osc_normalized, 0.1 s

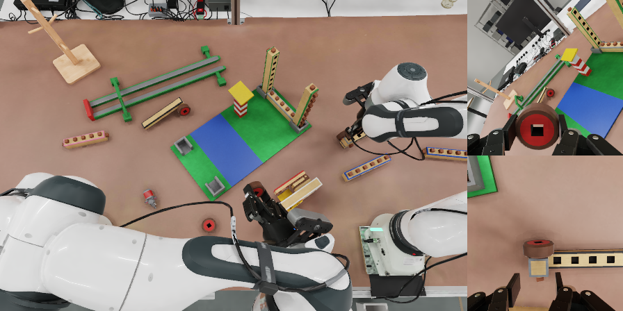R 348 -424 95, -1 -1 -100, 47 -88 0, 47. L 75 -34 346, 84 36 -41, -2 -73 -68, 51. Camera -87 15 1036, 35 1 -94, -1 -100 -1

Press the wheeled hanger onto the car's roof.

[0.000, 0.001, -0.005, 0.000, 0.000, 0.000, -0.09, -0.004, -0.003, 0.001, 0.000, 0.000, 0.000, 0.73]
